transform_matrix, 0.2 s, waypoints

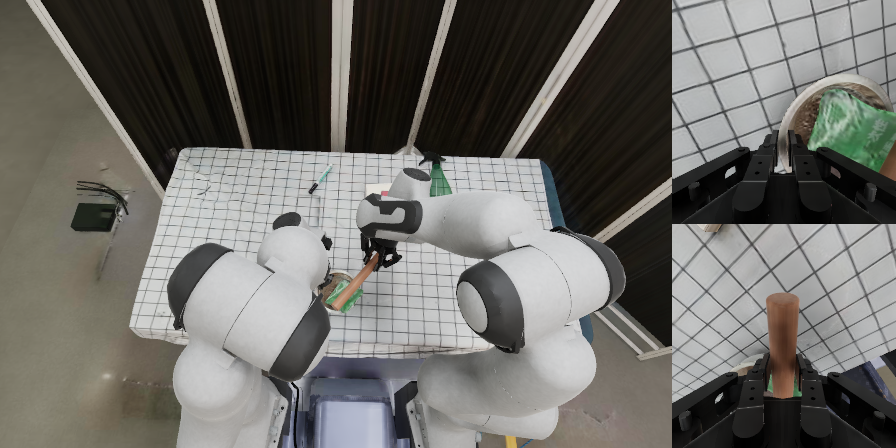R 371 -67 119, -29 24 -93, -63 -77 0, 26. L 323 93 60, -9 -19 -98, -33 -92 21, 10. Camera -86 44 1150, 49 0 -87, 2 -100 1
right matrix: 0.717 -0.634 -0.290 0.371 -0.589 -0.773 0.236 -0.067 -0.374 0.002 -0.928 0.119; gripper: 0.026
left matrix: 0.942 -0.326 -0.087 0.323 -0.336 -0.921 -0.194 0.093 -0.017 0.212 -0.977 0.060; gripper: 0.010

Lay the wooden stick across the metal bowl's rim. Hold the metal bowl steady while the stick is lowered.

right matrix: 0.720 -0.628 -0.294 0.360 -0.583 -0.778 0.233 -0.028 -0.375 0.004 -0.927 0.119; gripper: 0.000
left matrix: 0.941 -0.327 -0.086 0.326 -0.337 -0.928 -0.157 0.098 -0.028 0.177 -0.984 0.058; gripper: 0.000
